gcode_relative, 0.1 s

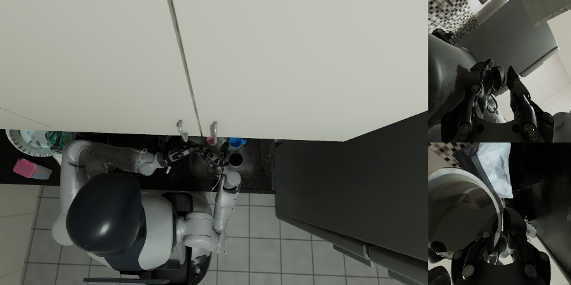R 383 -214 297, 72 69 2, -20 24 -95, 6. L 344 -189 448, 31 -88 37, -59 13 80, 20. Camera 158 -301 1424, 22 1 -98, 4 -100 0

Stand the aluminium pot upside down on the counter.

T1 G91 G1 X0.0 Y0.0 Z-0.9 A-0.1 B0.0 C-0.4 S45.4
T2 G91 G1 X0.8 Y-0.1 Z0.0 A0.0 B0.0 C0.0 S0.0
